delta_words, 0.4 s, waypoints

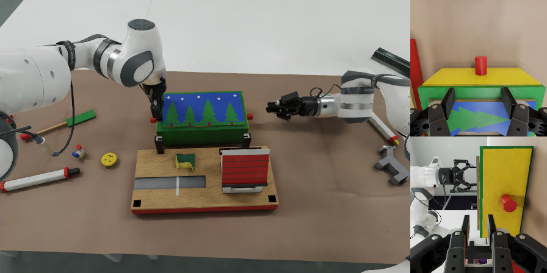R 243 733 644, -100 0 -4, 0 100 -1, 26. L -163 729 622, 0 100 1, -4 -1 100, 71. Camera 827, 0 82 57, 100 0 0

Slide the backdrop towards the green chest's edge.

R tipaway 0 open 1 L right 29 down 3 away 2 tipaway 0 close 1
